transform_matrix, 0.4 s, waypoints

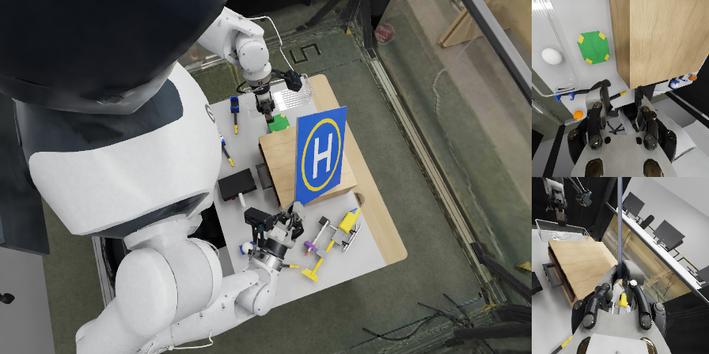R 267 -154 306, 72 69 -1, 59 -61 53, 7. L 298 171 190, 9 -33 -94, -9 -94 33, 42. Camera 145 -257 1072, 8 25 -96, 95 -32 0
right matrix: -0.363 0.587 0.724 0.267 0.388 -0.611 0.690 -0.154 0.847 0.531 -0.006 0.306; gripper: 0.007
left matrix: 0.992 -0.091 0.092 0.298 -0.056 -0.941 -0.335 0.171 0.117 0.327 -0.938 0.190; gripper: 0.042

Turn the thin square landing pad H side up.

right matrix: -0.584 0.372 0.721 0.267 0.607 -0.389 0.693 -0.153 0.538 0.843 0.001 0.255; gripper: 0.000
left matrix: 0.991 -0.092 0.092 0.298 -0.056 -0.941 -0.335 0.170 0.117 0.327 -0.938 0.190; gripper: 0.040
